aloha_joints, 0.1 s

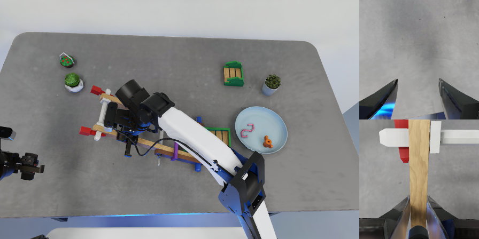R joints 49 126 121 -60 -16 -35, 323 116 143, 3 48 -88, 100 -7 -1, 16. L joints 20 58 64 -71 13 26, 219 340 197, 41 -7 -91, -14 -99 1, 47. Camera 3 -1 842, 48 -7 -88, -1 -100 8
[0.349, 1.016, 1.109, -1.248, 0.221, 0.458, 0.55, 0.849, 2.197, 2.115, -1.054, -0.282, -0.608, 0.19]

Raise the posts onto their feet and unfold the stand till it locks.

[0.349, 1.016, 1.109, -1.248, 0.221, 0.458, 0.57, 0.845, 2.190, 2.127, -1.019, -0.267, -0.542, 0.00]
